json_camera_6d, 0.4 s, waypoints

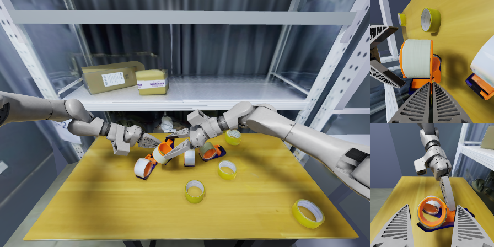R -73 99 650, -86 40 32, 3 -59 81, 109. L -124 105 734, 80 32 51, -57 65 50, 4. Base. Camera 648, 0 -82 -58
{"right": {"position": [-0.073, 0.099, 0.650], "rotation": [-0.509, -0.703, -0.497, 0.030, -0.592, 0.805], "gripper": 0.109}, "left": {"position": [-0.124, 0.105, 0.734], "rotation": [0.170, 0.694, -0.700, -0.574, 0.647, 0.502], "gripper": 0.004}, "base": [0.000, 0.000, 0.000]}

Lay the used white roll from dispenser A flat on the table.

{"right": {"position": [-0.079, 0.095, 0.649], "rotation": [-0.498, -0.705, -0.505, 0.033, -0.597, 0.801], "gripper": 0.108}, "left": {"position": [-0.124, 0.105, 0.734], "rotation": [0.171, 0.694, -0.700, -0.575, 0.647, 0.501], "gripper": 0.000}, "base": [0.000, 0.000, 0.000]}
